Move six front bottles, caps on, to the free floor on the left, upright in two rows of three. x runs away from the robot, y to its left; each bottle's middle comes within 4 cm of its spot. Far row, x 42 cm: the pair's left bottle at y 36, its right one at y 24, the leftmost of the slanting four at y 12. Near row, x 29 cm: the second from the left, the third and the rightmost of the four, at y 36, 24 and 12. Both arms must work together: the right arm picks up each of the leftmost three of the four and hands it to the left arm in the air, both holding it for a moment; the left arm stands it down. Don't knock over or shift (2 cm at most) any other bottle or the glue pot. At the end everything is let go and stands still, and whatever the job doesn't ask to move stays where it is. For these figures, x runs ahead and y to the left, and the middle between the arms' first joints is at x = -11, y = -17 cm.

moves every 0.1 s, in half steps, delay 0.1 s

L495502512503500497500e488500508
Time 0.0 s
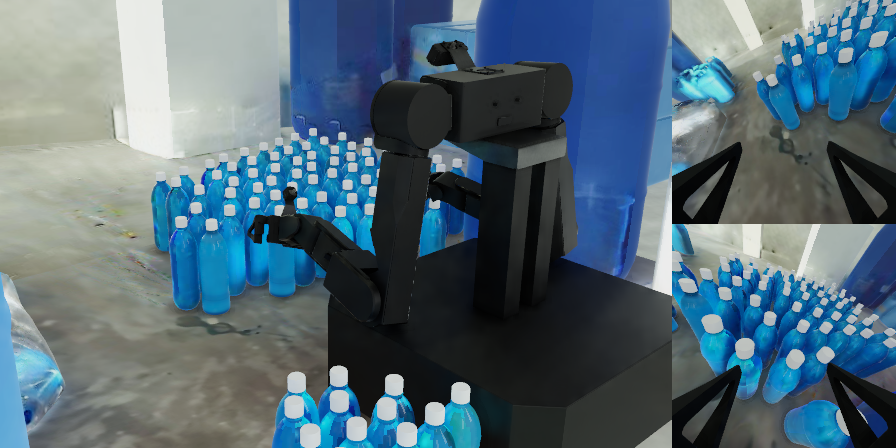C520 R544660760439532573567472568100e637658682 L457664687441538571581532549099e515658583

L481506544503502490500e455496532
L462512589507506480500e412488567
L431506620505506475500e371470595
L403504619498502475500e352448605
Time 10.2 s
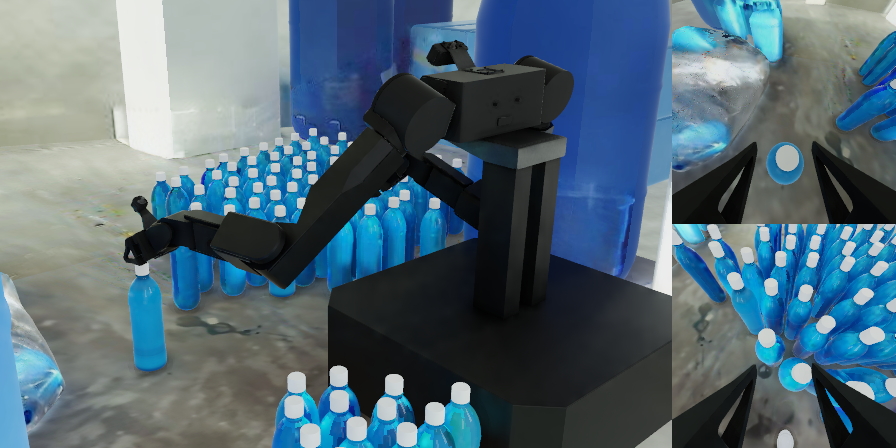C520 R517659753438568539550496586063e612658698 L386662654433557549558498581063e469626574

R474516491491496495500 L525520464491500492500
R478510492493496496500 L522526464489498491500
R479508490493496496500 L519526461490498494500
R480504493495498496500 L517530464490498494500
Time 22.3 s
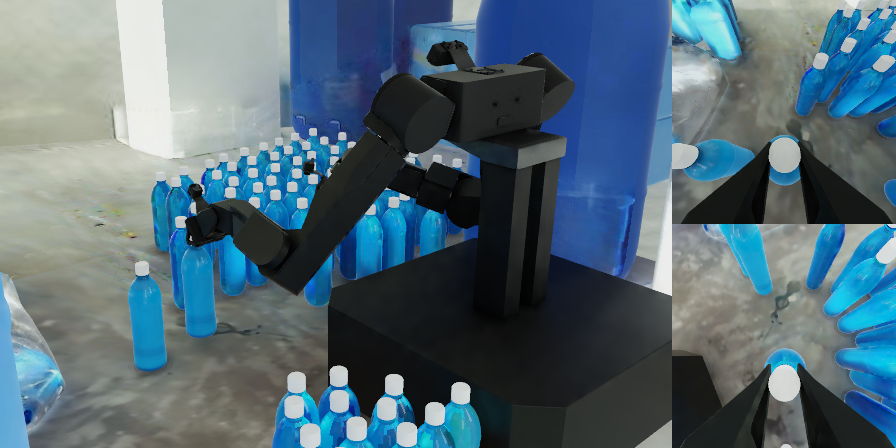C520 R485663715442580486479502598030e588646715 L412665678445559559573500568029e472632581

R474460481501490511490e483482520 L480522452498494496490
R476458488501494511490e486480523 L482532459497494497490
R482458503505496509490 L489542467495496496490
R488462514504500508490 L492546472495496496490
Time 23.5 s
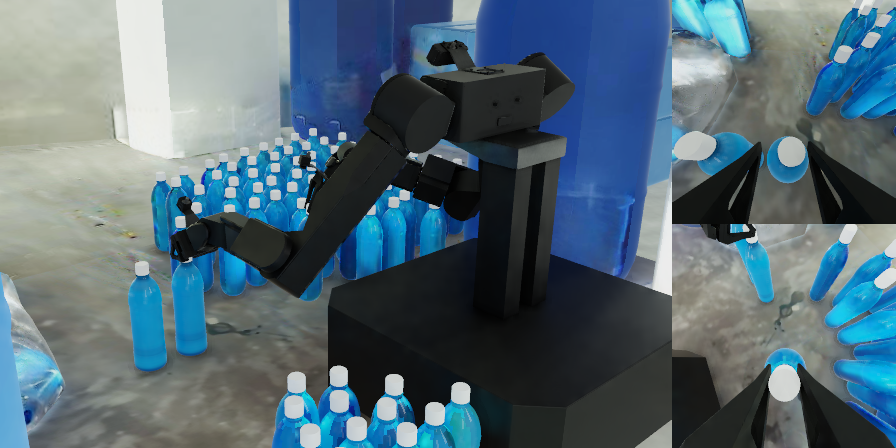C520 R482657713438577483474500597030e587642719 L407670673443558558571499570058e473632579

R500504497 L511536481492500494500
R501504498 L510538479492500494500
L508536481492500494500
L513532475494498495500
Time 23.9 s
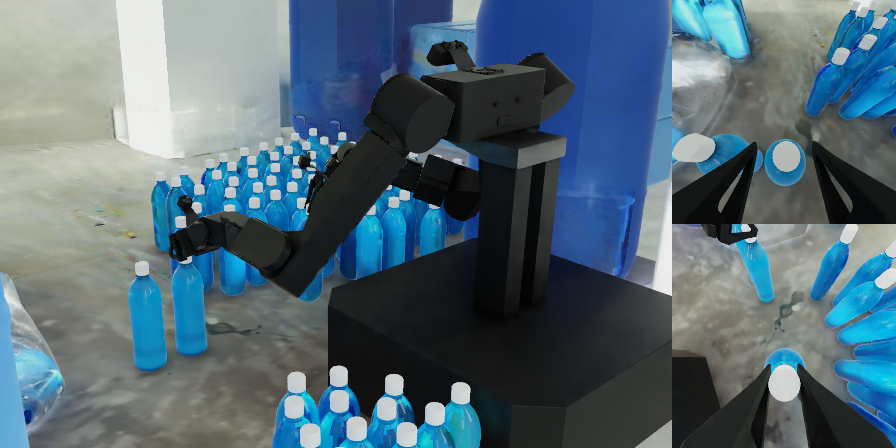C520 R482658712439577483474500597030e587642720 L407670673443558559571499570063e473632578

L520524470495498496500
L538510461
L549490460
L555484462503506500500
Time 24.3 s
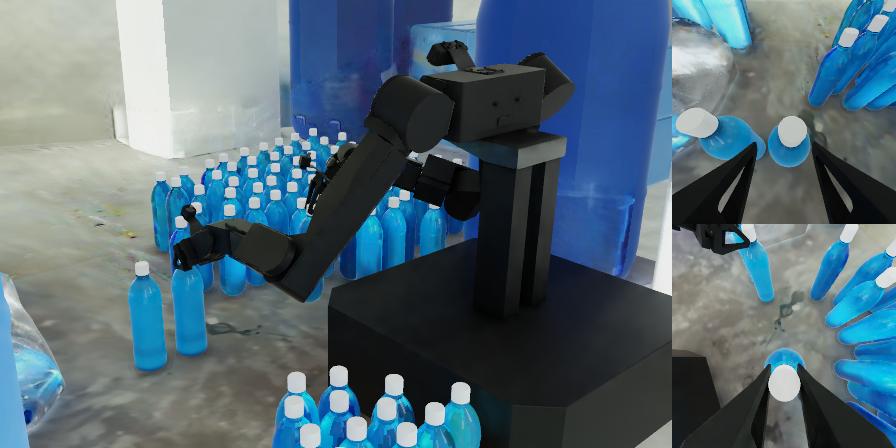C520 R482658712439577483474500597030e587642720 L412674667443561556570500571063e475632574

L561488470504510501500
L568498494506518505500
Re501492511 L571510512508524506500
Re501492511 L572518526509528505537
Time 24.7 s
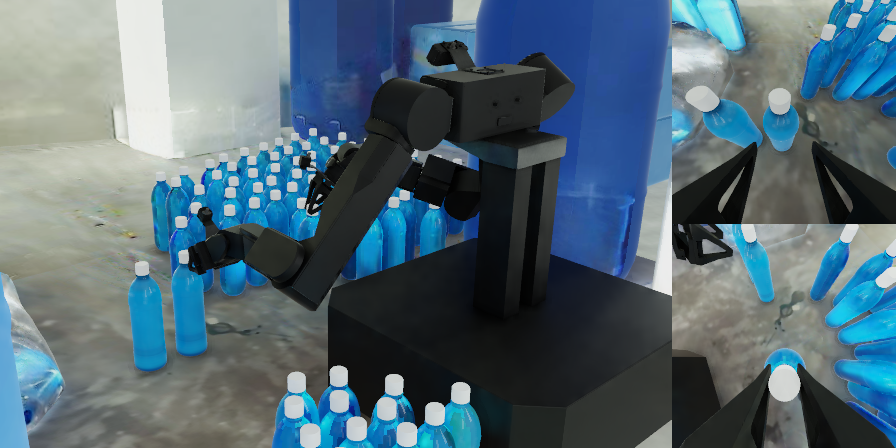C520 R482658712438577483475502597030e587642720 L424673663447556564577499564063e480631564

L575524529509532505537
R498492506 L578530531508532506524
R495490506 L575532529506530505505
R496492505 L574534530507530504500
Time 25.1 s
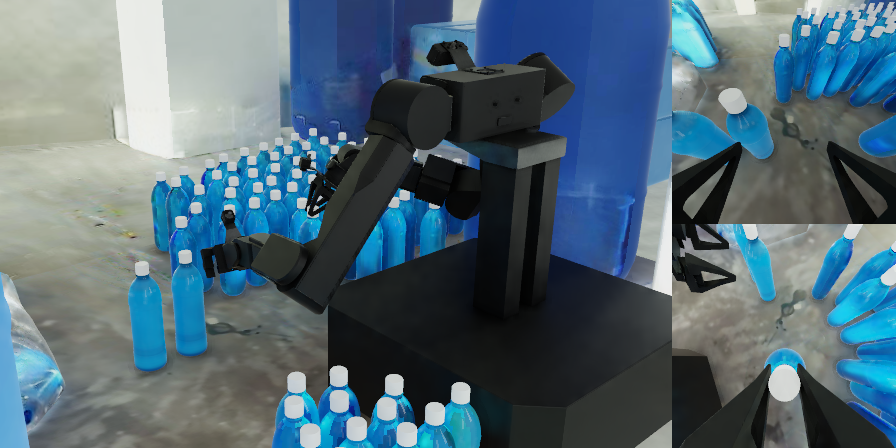C520 R482658712439577483474501596030e587642721 L437675670460547578589499546099e481632562

R497494503 L571538531507530504500
L569544529504528501500
L570542535507528501500
L568532544510530501500
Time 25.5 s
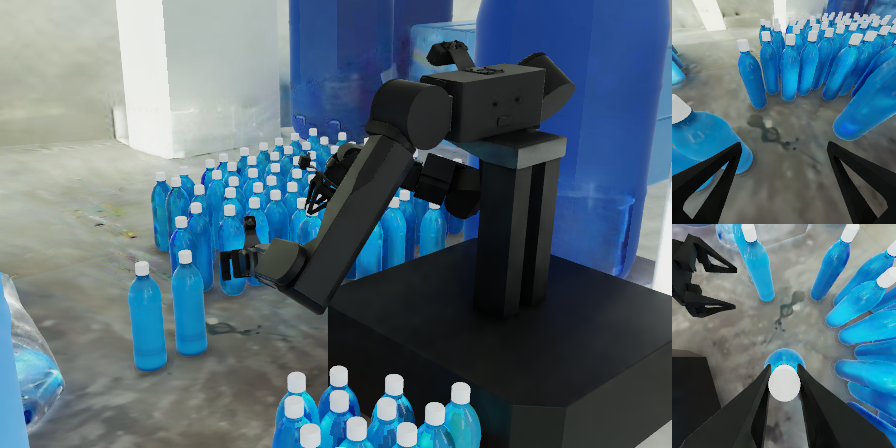C520 R482658712439577483474501597030e587641721 L450680675476541588597500526099e481632564

L561526549510530501500
Re502492510 L556522552512528502500
Re503492513 L559524552513528500500
R503502497 L563528553511528499500
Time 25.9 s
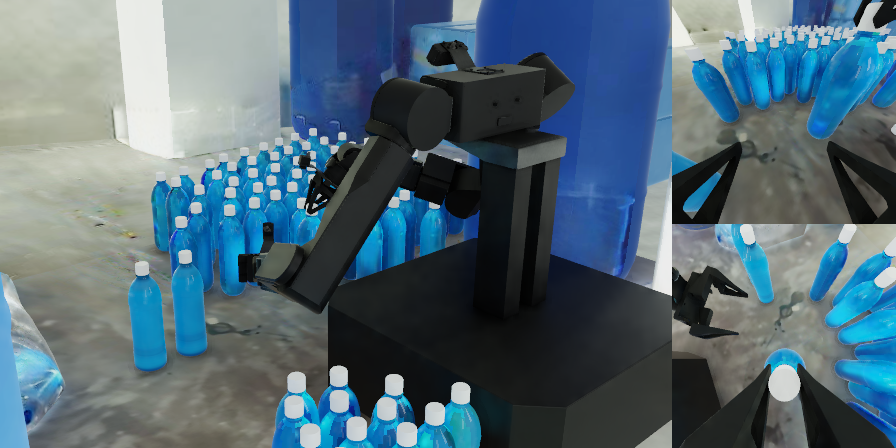C520 R482658713438577483475501597030e587641721 L461683683493533594600500507099e480635569

R501502496 L556526552508528499500
R501502496 L534516537506518500500
R501502496 L526514532506514500500
L531514528506516500500
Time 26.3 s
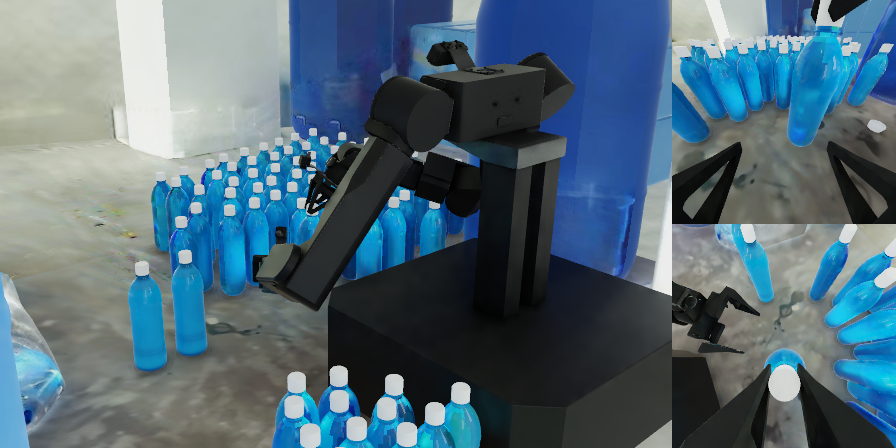C520 R482658712438577483474500597030e588640722 L470686690509527596600500491099e479637577

L534516534504516498500
L525508529503510500500
L519508524503508500500
L520508522503510500500
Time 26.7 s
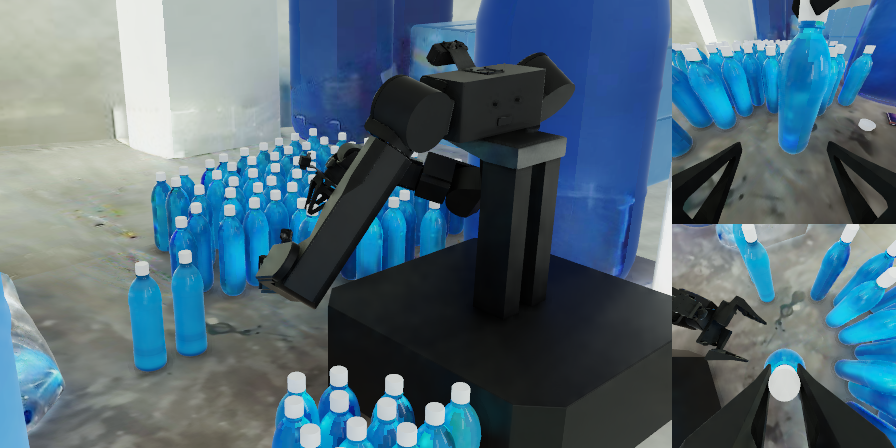C520 R482658712439577483474501597030e588640722 L474688693517524596598500482099e478638582

L519508524503510500500
L518504523503508500500
L516506518502506501500
L519506518503508500500
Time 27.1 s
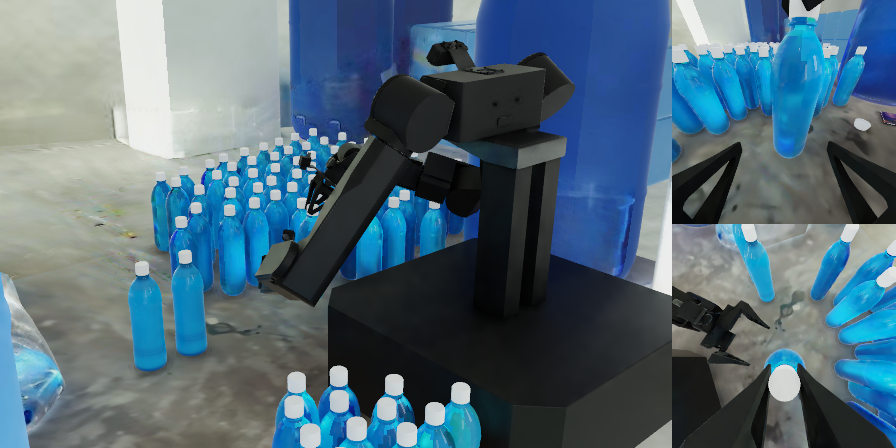C520 R482658712439577483474501597030e588640723 L476689696521522595598500478099e477639585

L520504522503508500500
Re499492510 L515504520
Re499492510 L510500516
L509502511
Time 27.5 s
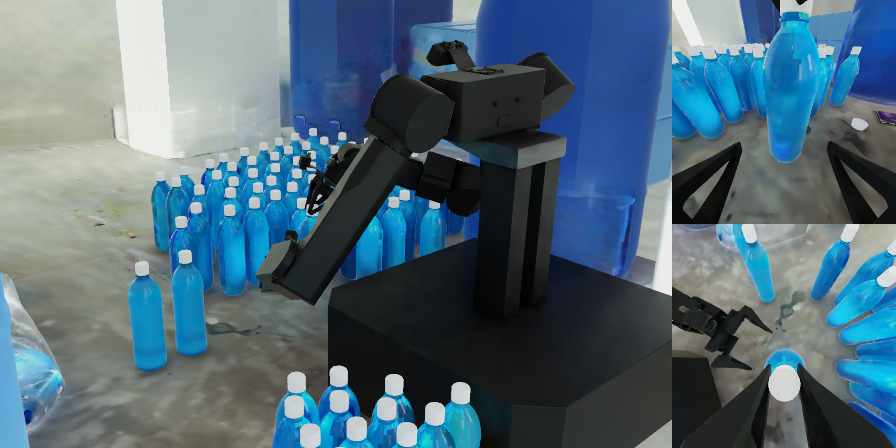C520 R482658712439577483474501597030e588640723 L478689697524521595597500476099e477639587

L509500511
L509500511
L509500511
L505500509
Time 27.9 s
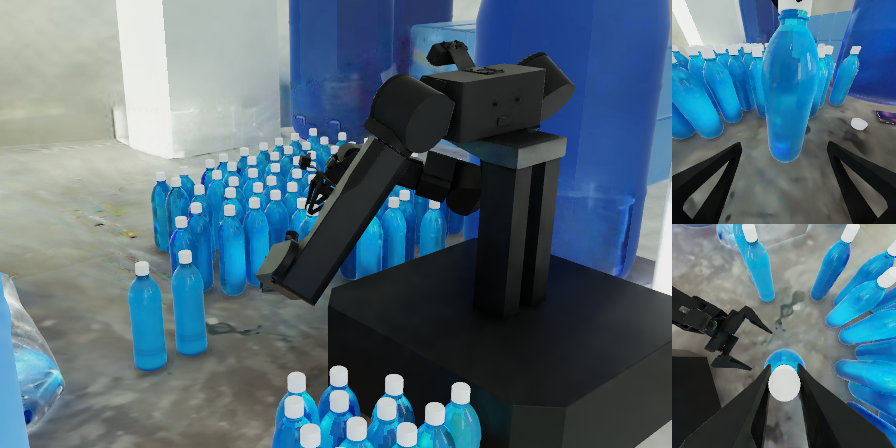C520 R482658712439577483474501597030e588639724 L479689698525521595597500475099e477639587

L500498506
hold
hold
hold
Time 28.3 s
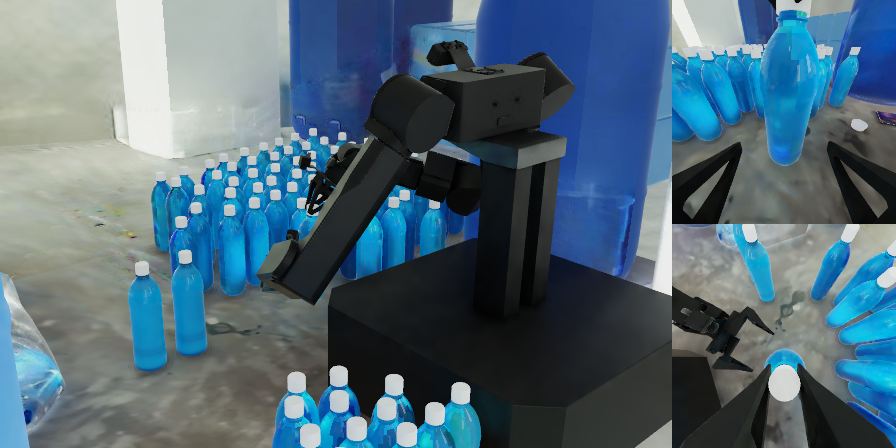C520 R482658712439577483474501597030e588639724 L479689698525521595597500475099e478640589

L504502508
L507502516
L515502536
L519502549
L519500558
L515500557
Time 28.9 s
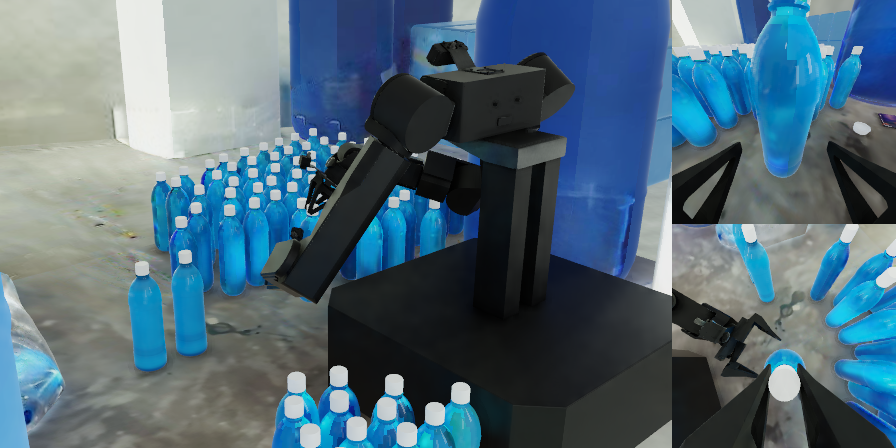C520 R482658712439577483474501597030e588639724 L483689707525521594597500474099e479642594

L513502547
L509504542
L507504529
L505502519
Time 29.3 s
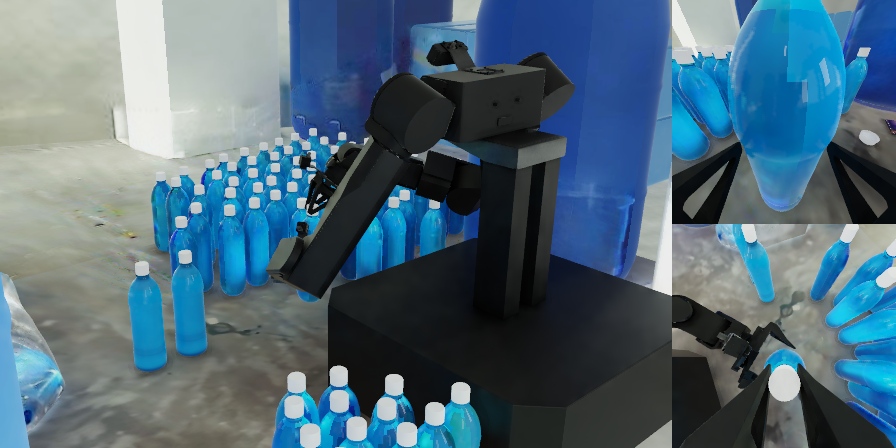C520 R482658712439577483474501597030e588639724 L485689715525520595597500474099e480643601

L501502508500500500460
L499502502500500500460
L500502500500500500460
L500500500501500498460
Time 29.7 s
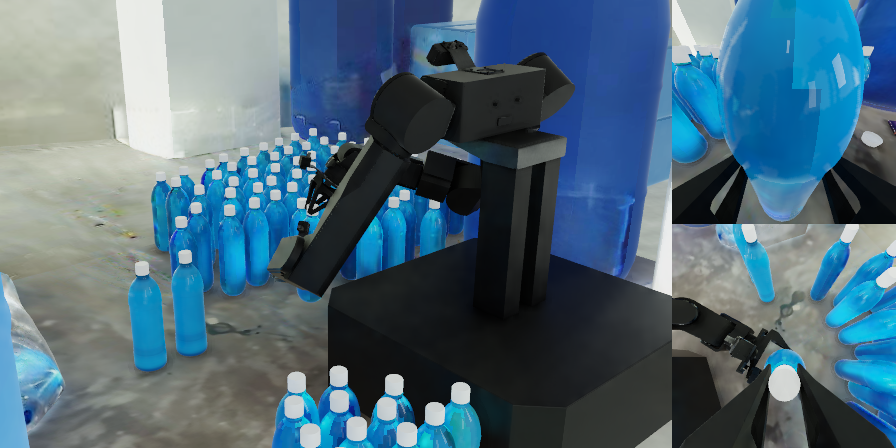C520 R482658712439577483474501597030e588639724 L485690716525521594597500474070e480644603

L502498501501500498460
L499498502500500500460
hold
hold
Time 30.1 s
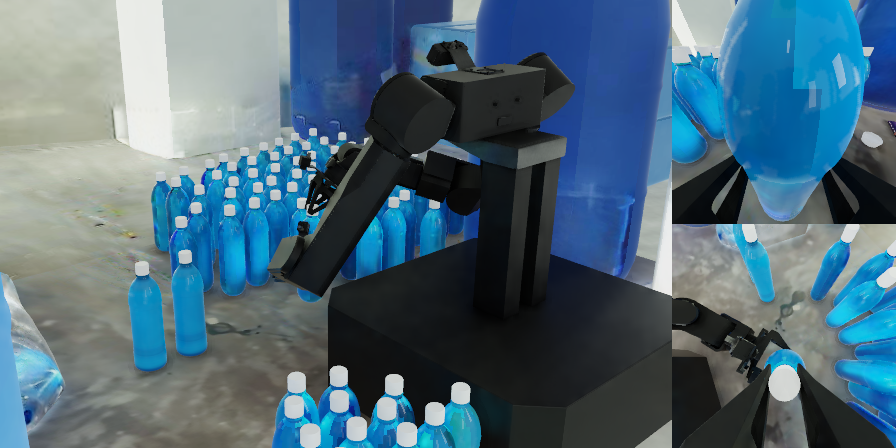C520 R482658712439577483474500597030e588639724 L485690716525520595597500474070e480644603

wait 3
R500502500500500500535
R500502500500500500535
R500502500500500497532
R508526496498502493511 L501480508506500500490
R508532494496502492500 L499474510508500499490
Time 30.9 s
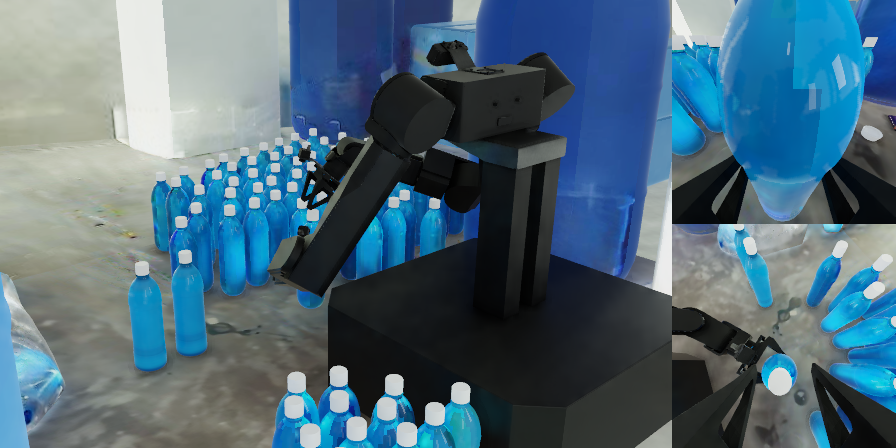C520 R481653713436575484474498597064e587638725 L485694715525524594597499474070e480644603

R508530491495500493500 L499476510507500501490
R505522494 L498480509
R510510501 L498488506
R513500503 L496494502
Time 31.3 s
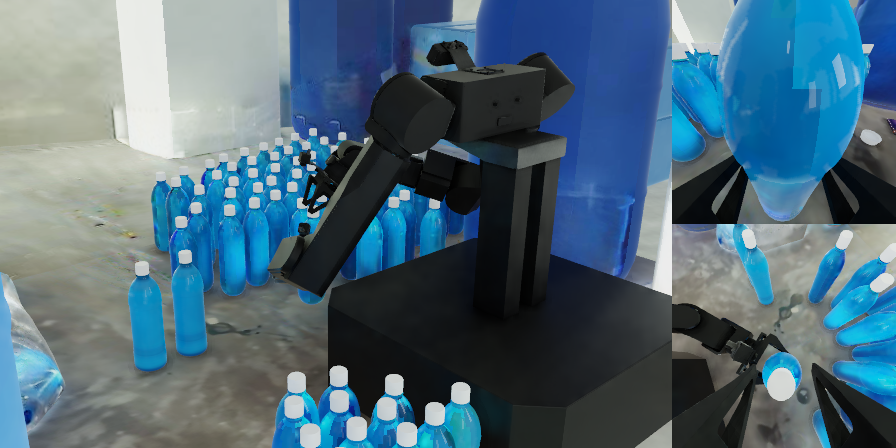C520 R481656713438576484475500597064e588639724 L486691716526522594597500474070e480644603

R526490506 L487498497500496500490
R538482514502502501500 L480500493500492500490
R550482531502514504500 L463502485500486500490
R553488539500522506500 L454508474500480497490
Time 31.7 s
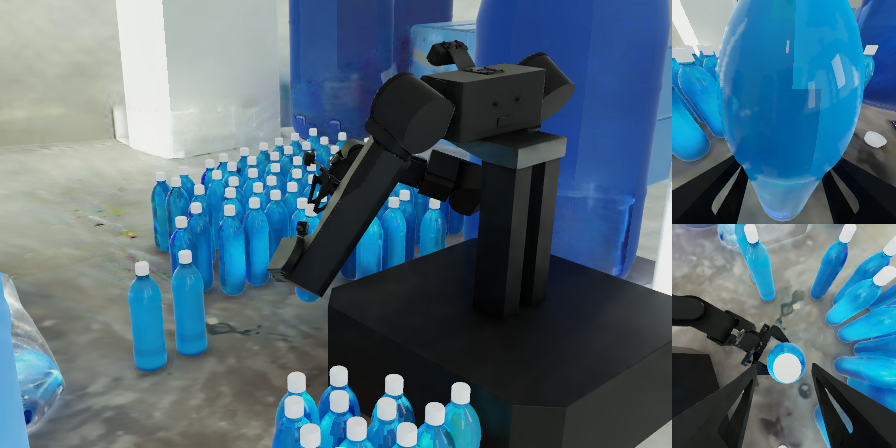C520 R487655714438577485478501598064e593641724 L482690717521521595598501478070e480644602

R556498542502528507500e568518500 L446516465498476496490
R557502547502532507500e570518494 L440522460497474497490
R558502549504532508500 L438520461497474497490
R555502546502534510500 L437516463498476499490
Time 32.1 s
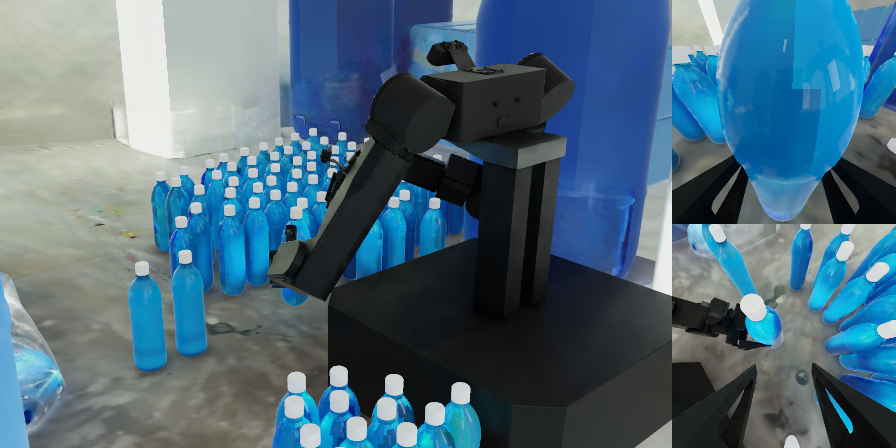C520 R496656722434575497497501600064e603644723 L473691712507520598600500492070e481644599

R558502546502534510500 L437518463498476499490
R558502549504536508500 L434522460497474497490
R557502550504536508500 L432528456497472497490
R555500546502534510500 L434530455494472498490
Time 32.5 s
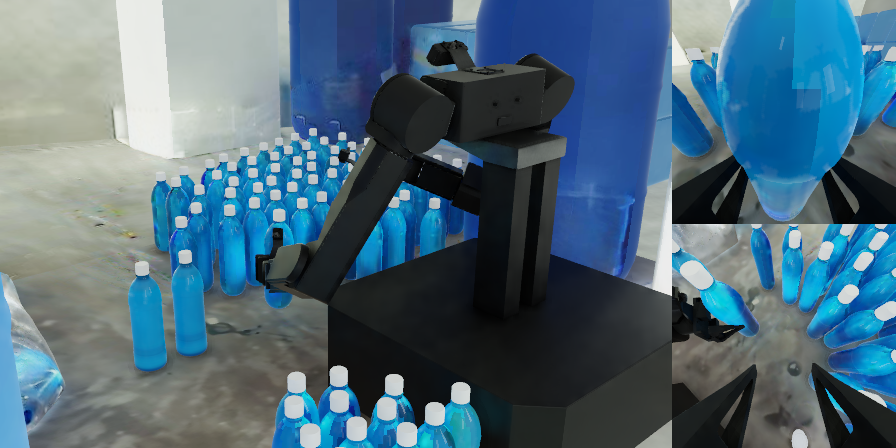C520 R506659732432572516523501597064e613649716 L461691708492519598600500508070e483645596

R558502549504534508500 L432530454494472498490
R560502550505536507500 L434528455497474497490
R558502549506536505500 L434526458497474497490
R552500544505532507500 L438528459495474496490
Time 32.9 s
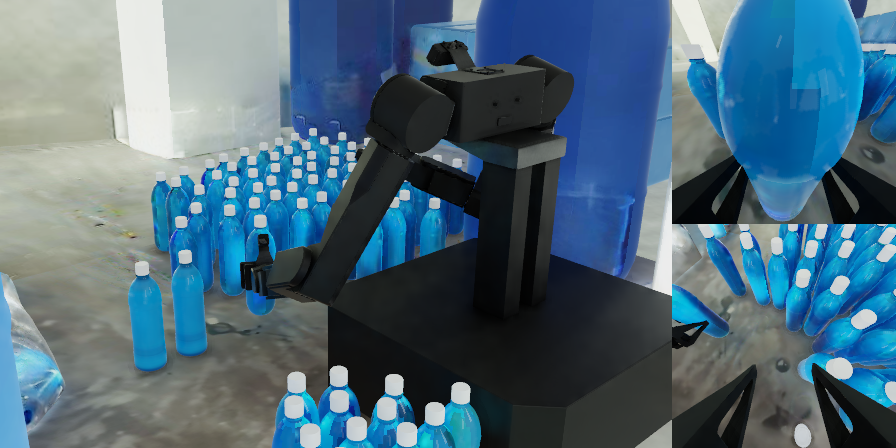C520 R518661743436568537550500587064e620652710 L447694702473519594596500528070e484646594

R532496527503520505500 L460526469495482496490
R528496523502516504500 L469526472497486497490
R524492525503516505500 L474524475497488497490
R525494523505516504500 L474522475497488497490
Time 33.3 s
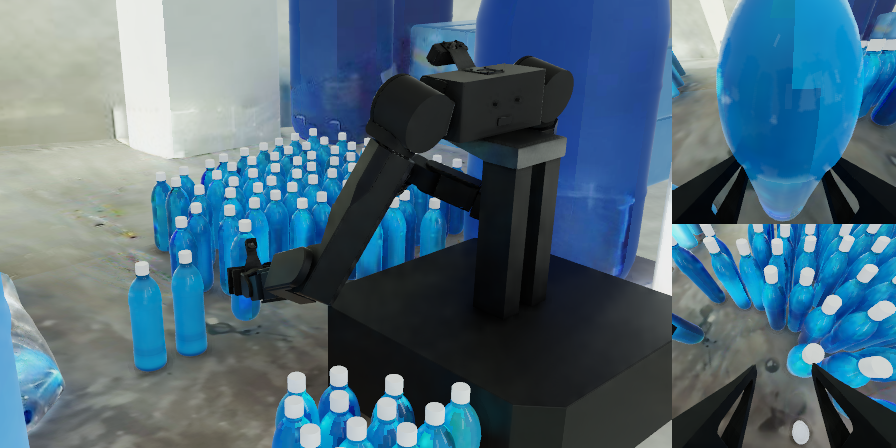C520 R524662749441566546562500579064e623654706 L440695698464520591593500537070e484646593

R518496513503512503500 L478518479497490497490
R512494510502510504500 L480516483497490497490
R511492512502508504500 L484516484498492496490
R512492510502508504500 L483516486498492496490
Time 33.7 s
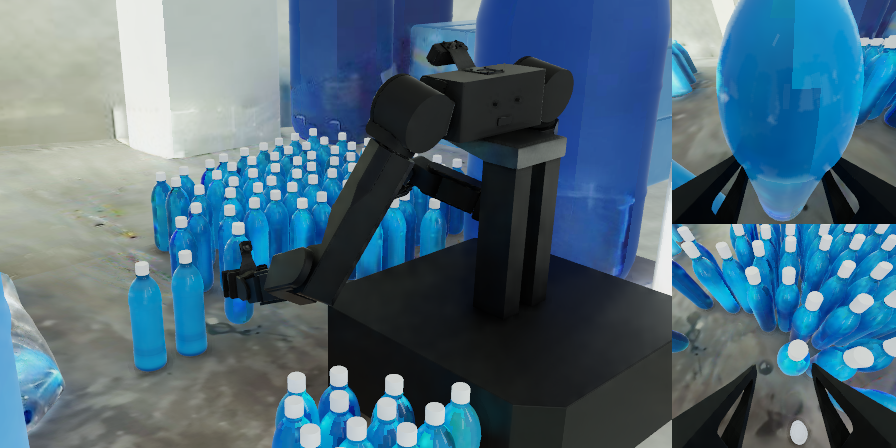C520 R527663751444565551567500574064e624655704 L436696696459520589591500542070e484646593

R512494510502510504500 L483516486498492499490
R509496508503506503500 L486514488498494499490
R506494505503504503500 L488510490498494499490
R511494509503506503500 L485508490498494499490
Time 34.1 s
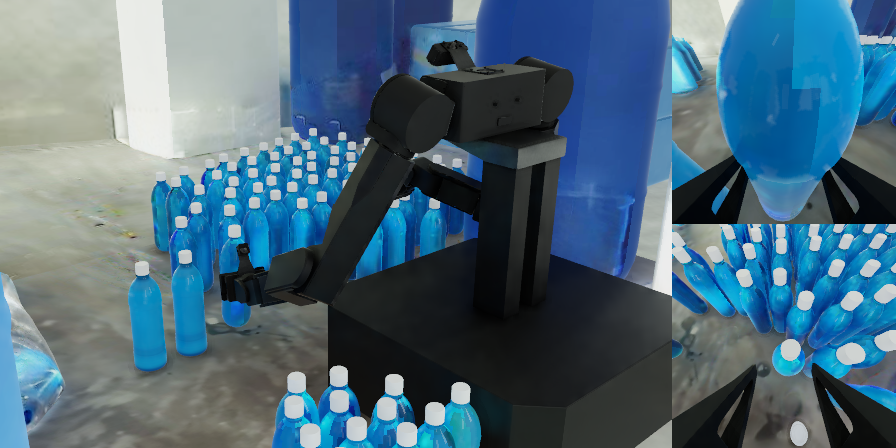C520 R528663752445564554570500571064e625655703 L435697695457521588590500544070e484646594

R508496506 L488508493
R503494503 L492510494
R502494501 L494508495
R502494501 L495506496
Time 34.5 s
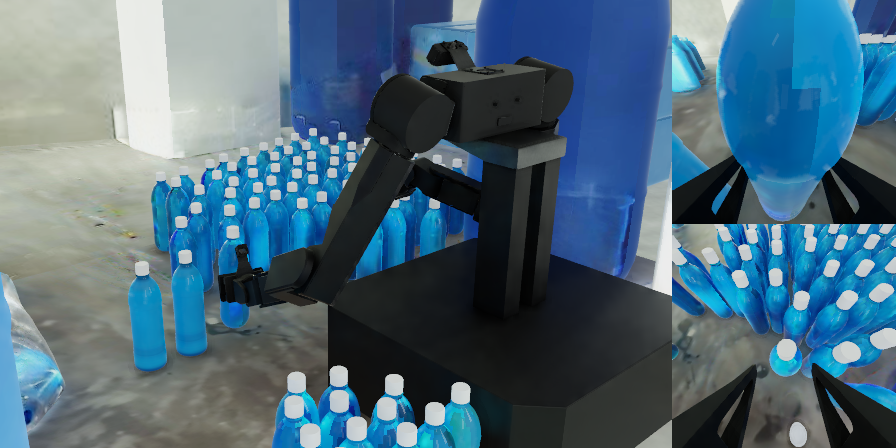C520 R529663753446564555571500570064e625655702 L434698694456521587589500545070e485646594

R502494501 L494506498
R502494501 L494504498
R502494501 L496500499
R500494500 L496496502
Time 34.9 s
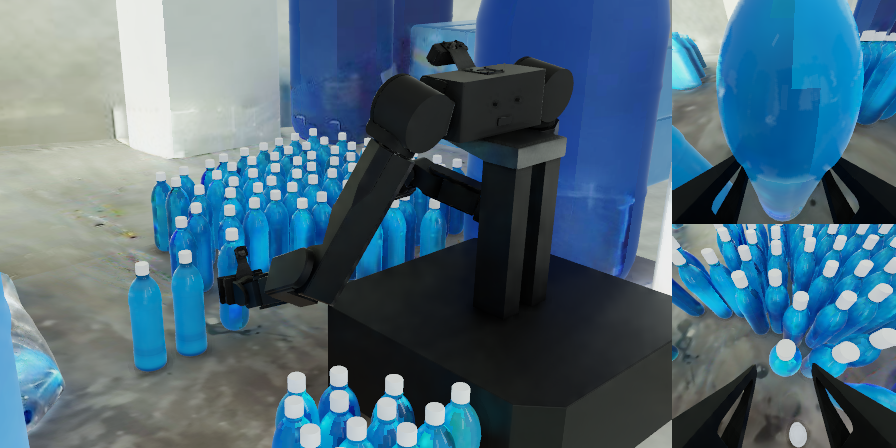C520 R529663753446564556572500570064e625655702 L434699694455522586589500546070e485646594

R500496500 L497496503
L497496503
L499496502
hold
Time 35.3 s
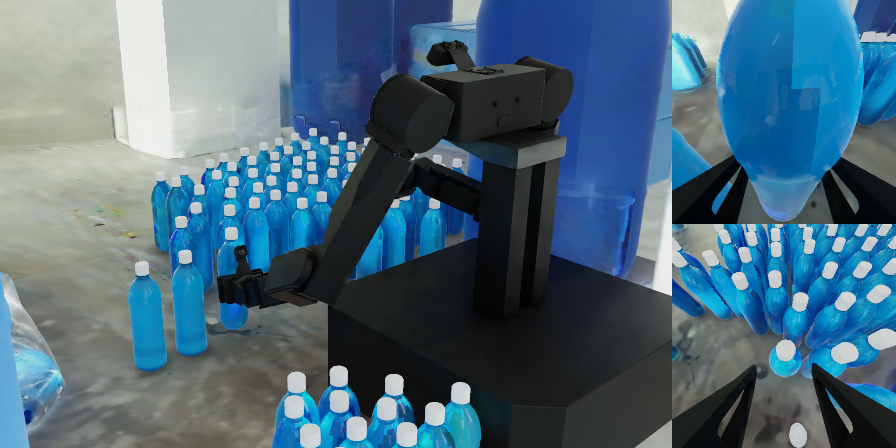C520 R530663753446563556572500570064e625655702 L433698694455522587589500546070e484646594

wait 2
R495506506 L501506498
R490514512 L502510501
R478534526 L501524498
R471554538 L503534500
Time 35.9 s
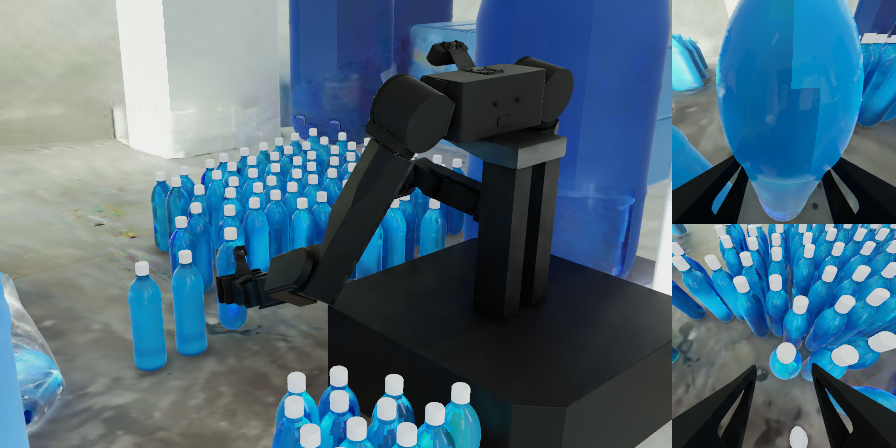C520 R528664754445561556571500570064e624655702 L432699693454520586588500547070e484646595

R471552541 L506538502
R476546538 L509536502
R484536526 L507526501
R490526521 L506518502
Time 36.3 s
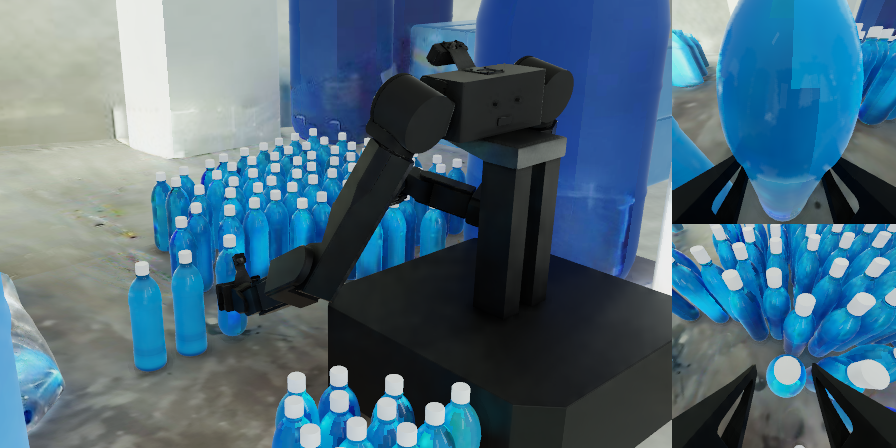C520 R523671760445562556572500570064e620655704 L432703693453521586588499548070e484646598

R494514513497500497460 L505510504497502500527
R495506512498500499460 L506508505499502502527
R497504510498502499460 L509506505499504502525
R496504507498502499471 L518528494491504498506
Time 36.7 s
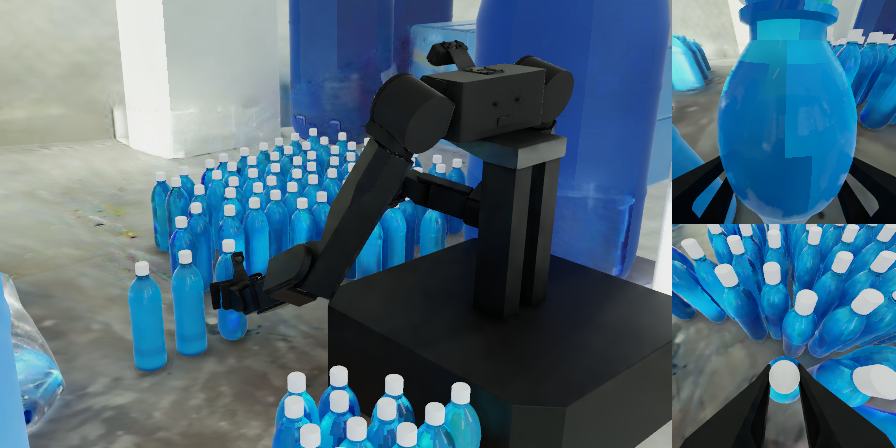C520 R523673761446563556572500570030e619655705 L430699697453515587588499548095e483646599

R496504507498500499472 L525548479488502495500
R495504506498500499472 L526548478488502495500
R498504506498500499472 L522542480491502495500
R499494502 L523536472491500495500
